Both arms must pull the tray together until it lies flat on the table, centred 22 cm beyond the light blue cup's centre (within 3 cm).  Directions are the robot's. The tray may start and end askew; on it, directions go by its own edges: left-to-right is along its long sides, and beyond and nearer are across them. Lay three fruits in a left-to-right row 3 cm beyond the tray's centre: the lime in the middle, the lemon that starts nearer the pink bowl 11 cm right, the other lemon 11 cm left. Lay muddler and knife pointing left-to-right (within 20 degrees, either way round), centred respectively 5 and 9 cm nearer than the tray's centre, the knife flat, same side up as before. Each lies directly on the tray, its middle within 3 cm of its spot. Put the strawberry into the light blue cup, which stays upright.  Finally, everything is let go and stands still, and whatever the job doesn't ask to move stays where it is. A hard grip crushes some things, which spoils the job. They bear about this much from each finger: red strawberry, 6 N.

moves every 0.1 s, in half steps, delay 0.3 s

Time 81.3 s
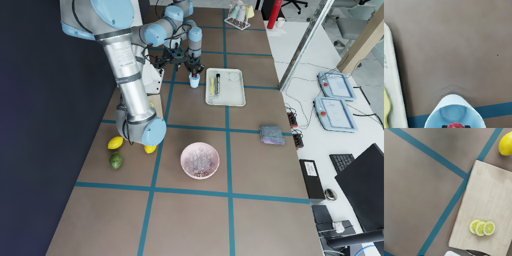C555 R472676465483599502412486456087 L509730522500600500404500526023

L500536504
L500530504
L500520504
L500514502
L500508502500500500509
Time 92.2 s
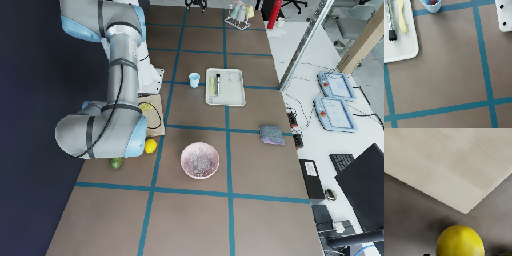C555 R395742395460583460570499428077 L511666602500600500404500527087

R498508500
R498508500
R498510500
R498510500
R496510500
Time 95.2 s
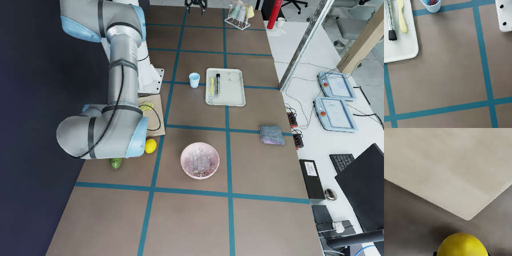C555 R394745394460583461570500428056 L511666602500600500404500527087

R601392552503482510490
R618392560505480511490
R629394567505478511490
R635394568505476511490
R603418554505482509490
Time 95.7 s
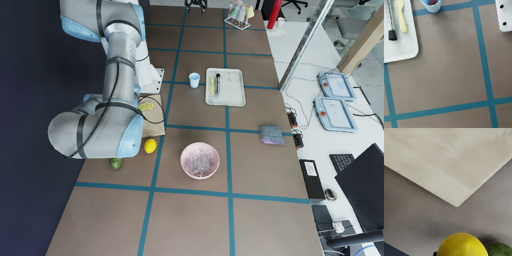C555 R402732397460582459573501432056 L511666602500600500404500527087

R605418553505482509490
R608418555505482509490
R618410560505480509490
R629404565505478511490
R635398566505476511490
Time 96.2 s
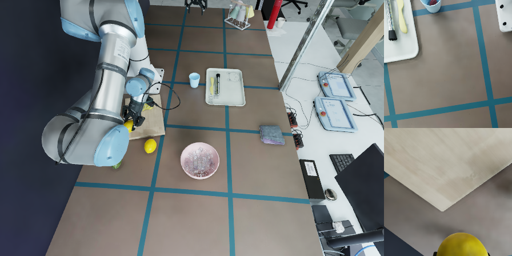C555 R420719406461581456580507441056 L511666602500600500404500527087

R605420551503482510490
R605418551503480510490
R607416553505480509490
R620408560505478509490
R631402562505476511490
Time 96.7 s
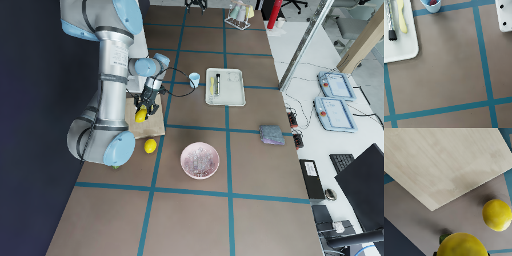C555 R438706415461579453586512450056 L511666602500600500404500527087

R635398566505476511490
R605420549503482510490
R605418551503482508490
R607418551503482508490
R616412556503480510490
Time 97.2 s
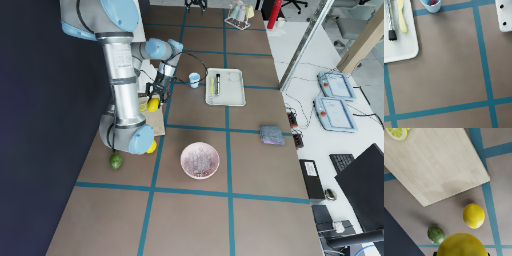C555 R455693423462579451590518460056 L511666602500600500404500527087

R609418553503480510490
R598426546503482508490
R569446534503488506490
R545464521502492504490
R526478513
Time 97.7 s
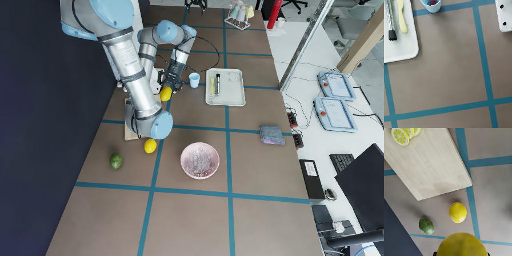C555 R472681431464577448592523470056 L511666602500600500404500527087

R513488506
R506494503
R504496501
hold
hold
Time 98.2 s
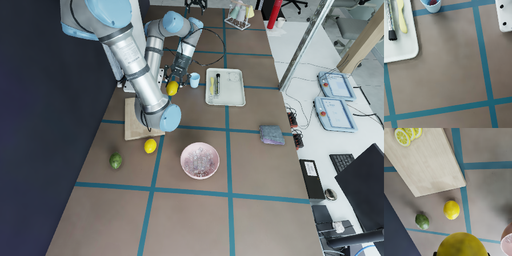C555 R478676434464577447593526474056 L511666602500600500404500527087

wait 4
R505504505
R520512518502494500490
R547528538504486498490
R579546565508476497490
R610564593510466497490
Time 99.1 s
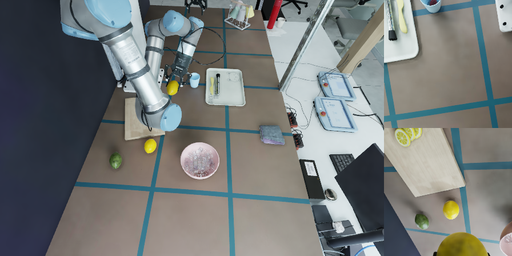C555 R479676435464577448593526474056 L511666602500600500404500527087

R640582622512458497490
R665598647514448496490
R686612670515442494490
R648590637511452495490
R658596652513448494490
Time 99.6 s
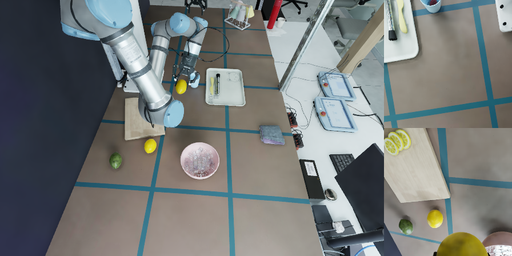C555 R492683445472580446596525487056 L511666602500600500404500527087

R668604667513444492490
R634584637509456495490
R651594659511448493490
R661600675511444491490
R629580643507454491490
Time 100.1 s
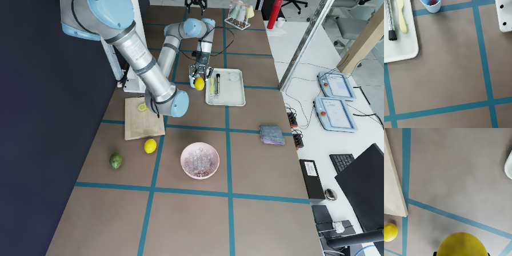C555 R517698468490584447596522516056 L511666602500600500404500527087

R639588664509448489490
R643590678506444487490
R653596697508438485490
R620576658507450489490
R617574663504448487490
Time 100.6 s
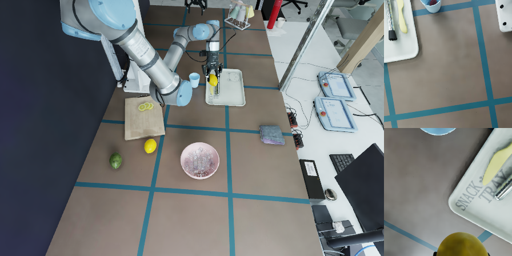C555 R539711491507587451590516541056 L511666602500600500404500527087

R609568662504448485490
R608566668504446483490
R603562667504448483490
R592554656502450484490
R578544639502456484490
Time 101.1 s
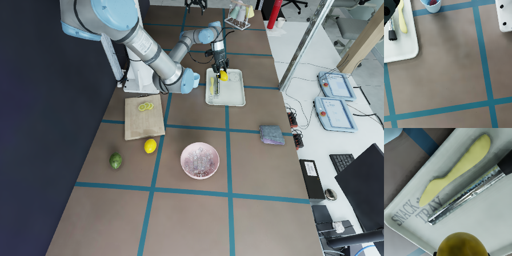C555 R559724516526587458575509565056 L511666602500600500404500527087

R561534617500462486490
R546526595501470488490
R531518569501478490490
R518512546499486494490
R507506527500492496490
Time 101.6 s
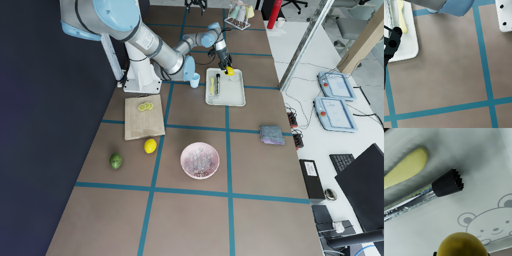C555 R573731538543584468558502582056 L511666602500600500404500527087

R502504516
R499502510
R497500506
R497500504
R499500504
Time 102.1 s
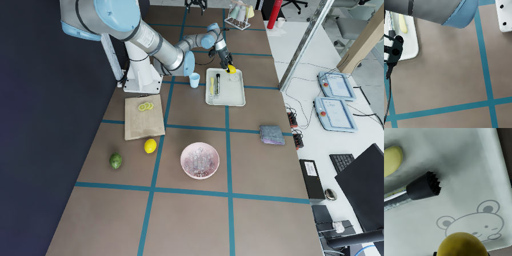C555 R576733544548583471552500586056 L511666602500600500404500527087

hold
hold
hold
hold
hold
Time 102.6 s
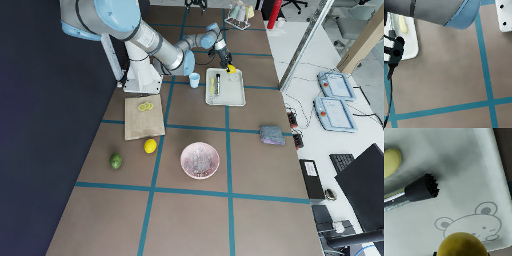C555 R576733545548583471551500586056 L511666602500600500404500527087

R500510498
R500518498
R500528498
R500536498
R500540498
R500542498
R500540500
R500538500
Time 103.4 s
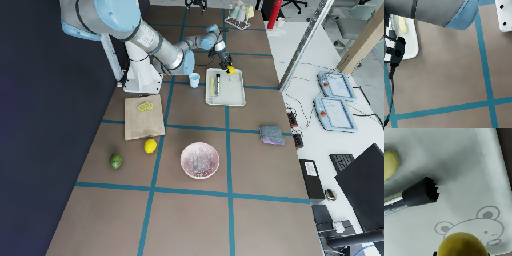C555 R576736545548583471551500586056 L511666602500600500404500527087

R500532500
R500526500
R500518500
R500510500
R500506500500500502517
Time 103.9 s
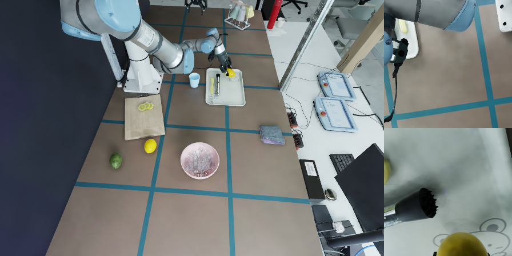C555 R576742544548583471551500586056 L511666602500600500404500527087

R500502500500500502517
R500500500500500502517
R500498500500500500517
R502498500500500500516
hold
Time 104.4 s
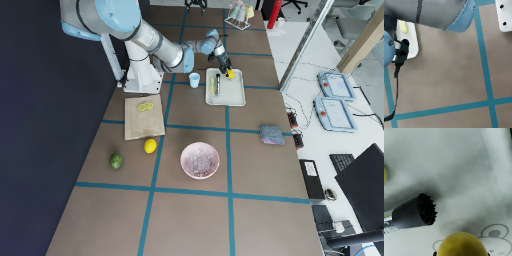C555 R576744545548583471551501586056 L511666602500600500404500527087

R493480505
R483464510
R461432513
R443408511
R425396479499494504500
R417390448497490508500
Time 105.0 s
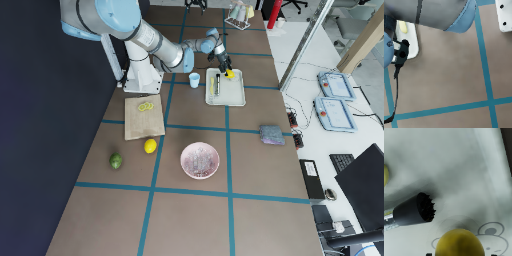C555 R575741546547583471551500586072 L511666602500600500404500527087

R412394412495484511500
R412398388494482513500
R412400374494480515500
R435424397493484511500
R437424395493484511500
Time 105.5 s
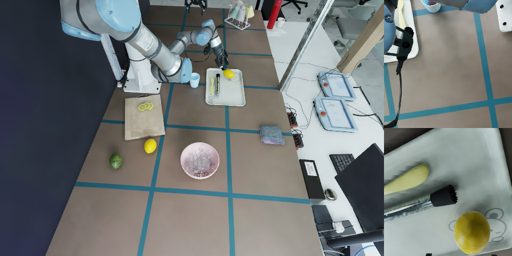C555 R565726542546584472548502588072 L511666602500600500404500527087

R434422391493484511515
R429416382494482513515
R424408372494482515515
R421404367494480515515
R439426395495486511500
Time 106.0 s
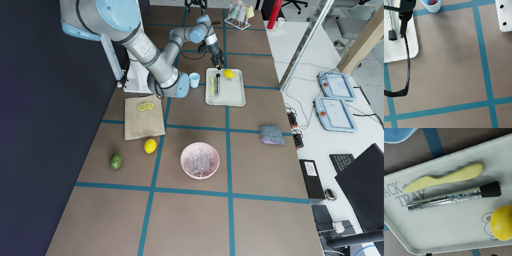C555 R554713526544586474540508591072 L511666602500600500404500527087

R437426395493484511500
R434424391494484513500
R429416382494482513500
R424410372494482515500
R421406367492480515500
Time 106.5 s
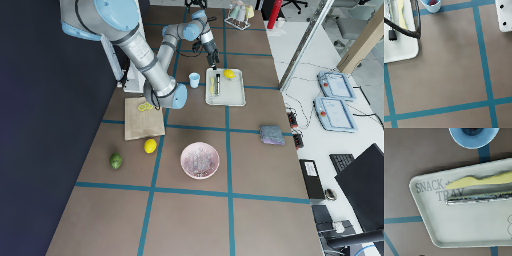C555 R544700509540588475530513594087 L511666602500600500404500527087

R439428397493486511500
R437426397493484511500
R434424393493484511500
R429416384494482513500
R424408374494482515500
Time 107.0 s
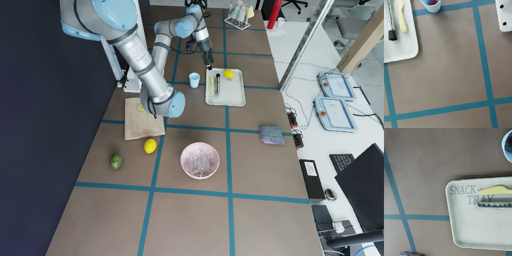C555 R534687491536590475520518596087 L511666602500600500404500527087

R419404369494480515500
R437426397496484513500
R437426399495484511500
R437426397493484511500
R442432404495486511500
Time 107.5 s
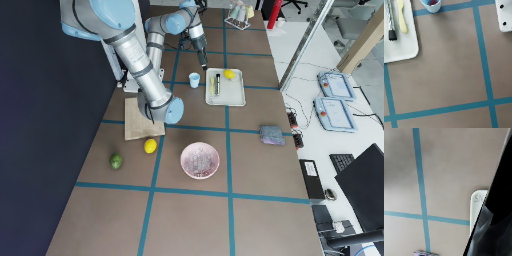C555 R524674474532591476510522597087 L511666602500600500404500527087

R446436410495488511500
R460456434497492508500
R474472457497494504500
R485486476
R492494487
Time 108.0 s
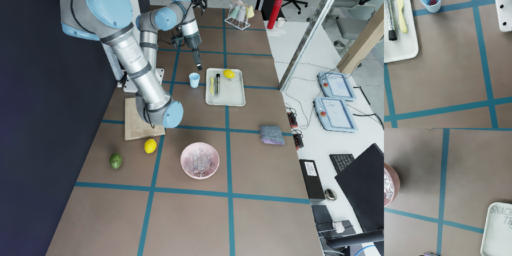C555 R515663460529593476501525597087 L511666602500600500404500527087

R495498493
R497498494
hold
hold
hold
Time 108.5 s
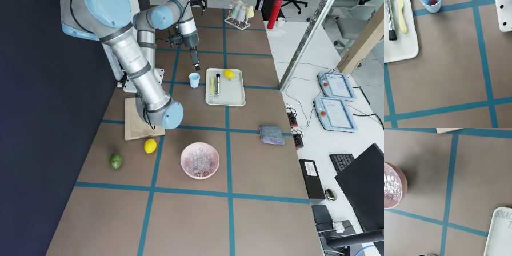C555 R512661456528593475499526597087 L511666602500600500404500527087

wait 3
R496510502500498502500
R482536504499494506500
R461574507496488513500
R431620509493478521500
R396666505488470530500
R357704498485460538500
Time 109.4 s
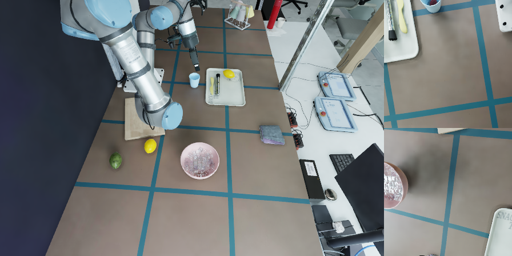C555 R511662456528593475498527596087 L511666602500600500404500527087

R378668495486466532500
R347686483484460536500
R314698463481454543500
R344660465484462534500
R307674441483452540500
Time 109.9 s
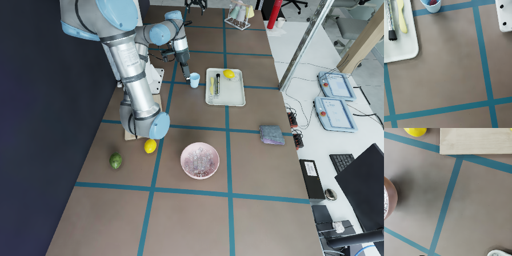C555 R496685456518595473479530593087 L511666602500600500404500527087

R276678415481446545500
R315642424484454536500
R285644396483448540500
R343600417488460530500
R314602384484452536500
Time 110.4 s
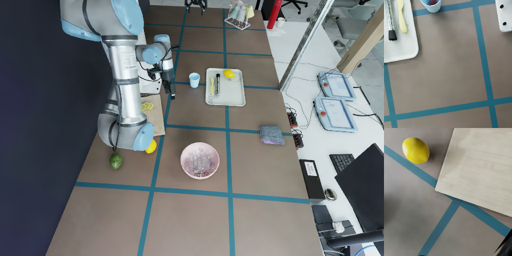C555 R469712450505594467452531582087 L511666602500600500404500527087

R294596350483444540500
R333574372486454534500
R321564343485446538500
R327548324485442538500
R330536301485436540500
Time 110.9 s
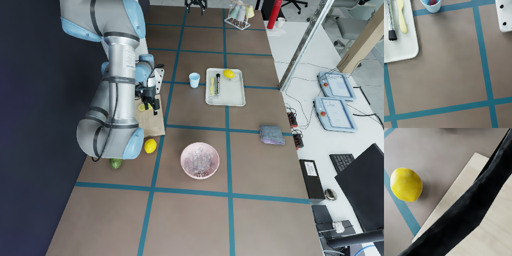C555 R441729434497592460428526565087 L511666602500600500404500527087

R373522338488450532500
R391510338488450532500
R412500346490454530500
R427494352489456528500
R443490368491460525500
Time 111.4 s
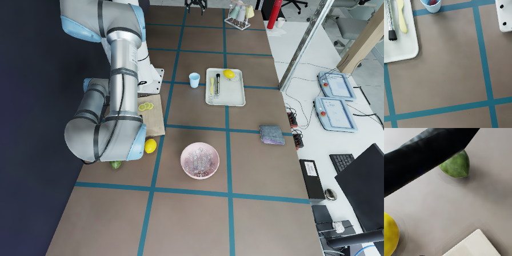C555 R415737409492587451409514539087 L511666602500600500404500527087

R461490398494470519500
R477492432496480513500
R487494459497488508500
R493498479499494504500
R497500488
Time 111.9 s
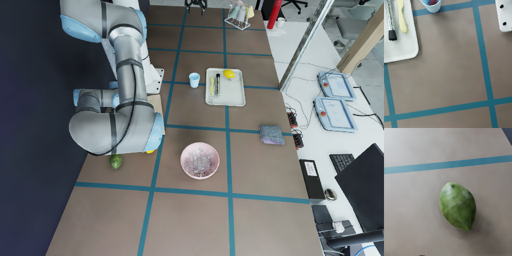C555 R405736389492583446402502519087 L511666602500600500404500527087

R497500494
hold
hold
hold
hold
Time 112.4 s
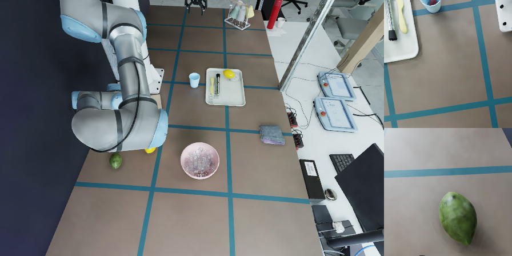C555 R404736385492583445401500515087 L511666602500600500404500527087

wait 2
R499502490500496500500
R498504480500492500500
R494506470500488500500
R494508465500486500500
R493508461500484500500
R493510459500484500500
R495512458500484500500
R495516460500486500500
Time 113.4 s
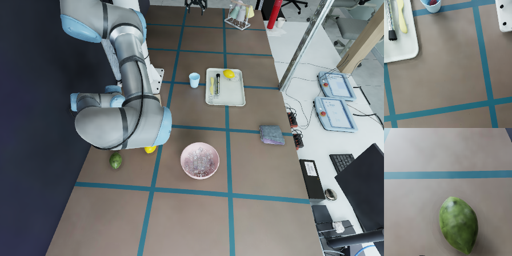C555 R403736382494583444401500511087 L511666602500600500404500527087

R496512470502490500500
R497514472502494498500
R497514474
R499514476
R499516478
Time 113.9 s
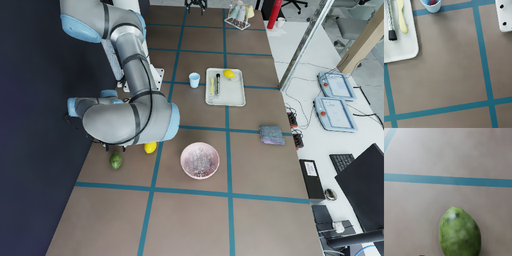C555 R402738376498583444400499503087 L511666602500600500404500527087

R500516480
R500516482
R500514482
R500514484
R500512486
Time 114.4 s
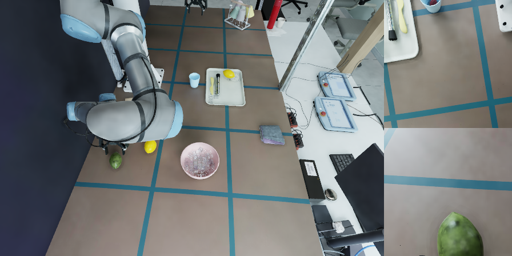C555 R402740372499583444400500502087 L511666602500600500404500527087

R501512488
R501510488
R501510490
R501508490
R501508492
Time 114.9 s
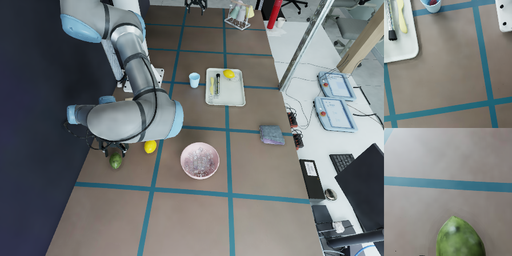C555 R401742370499583444400500502087 L511666602500600500404500527087

R501506492
R501506494
R501506494
R501506494
R501506494
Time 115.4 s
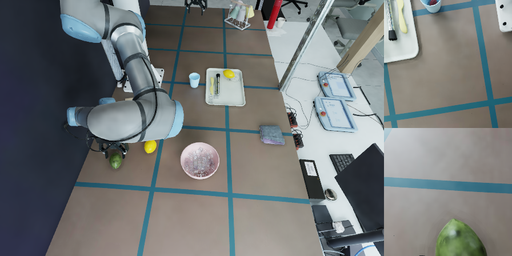C555 R401743369499583444400500502087 L511666602500600500404500527087

R501506494
R499506494
R499506494
R499506494
R501506496
